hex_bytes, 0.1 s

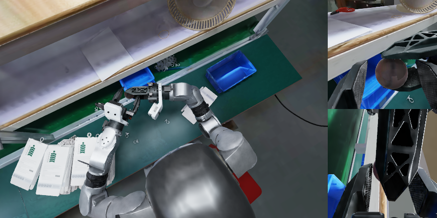R -113 490 165, -100 2 -2, -2 -100 2, 36. L -111 484 169, 32 9 94, 95 -1 -32, 55. Camera 717, 0 97 22, 100 0 0

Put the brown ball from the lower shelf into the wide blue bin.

7847DD74A81F7E9805BCC7FD7F876980680181456E
